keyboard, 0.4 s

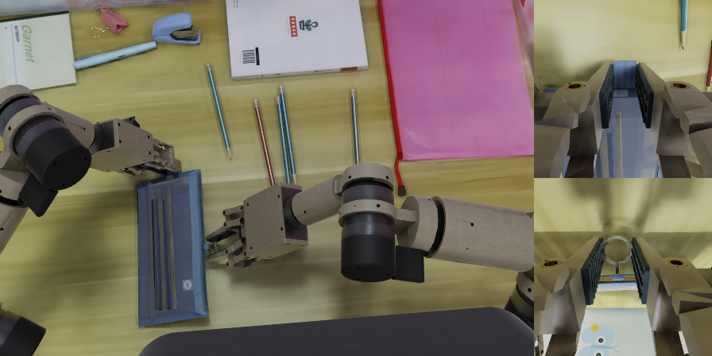R -76 862 202, -61 79 -6, 8 -1 -100, 22. L -156 856 328, 39 91 14, 91 -40 8, 16. Camera 901, 0 94 34, 100 0 0

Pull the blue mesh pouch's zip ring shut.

R> a3 w38 x22 L> d1 s11 x16
